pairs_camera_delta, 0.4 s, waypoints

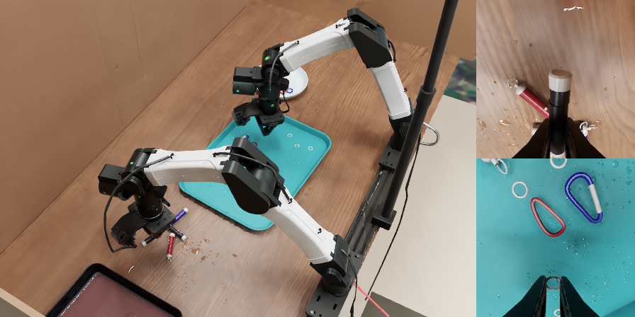R 79 -80 1481, -3 66 75, -28 -73 63, 12. L -198 180 1239, 2 66 75, -69 -53 49, 12. Camera 1120, 0 -66 -76

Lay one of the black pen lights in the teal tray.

R: position x=-31 y=+35 z=-40 rotation rx=-0.1 ry=+5.4 rz=+7.5 grip=-6 | L: position x=+5 y=-38 z=-6 rotation rx=+1.5 ry=-4.3 rz=+1.3 grip=-7
